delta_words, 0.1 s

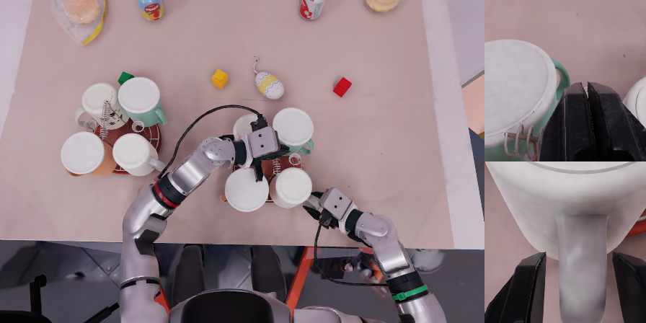R 184 773 107, -64 63 44, 56 -1 83, 34. L 111 681 207, 90 39 18, 19 1 -98, 3. Camera 853, 2 97 26, 100 -2 0

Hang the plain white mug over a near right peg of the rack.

R right 9 up 14 near 5 tipaway 0 open 1 L left 4 down 6 away 2 tipnear 1 ccw 1 tipleft 1 open 1
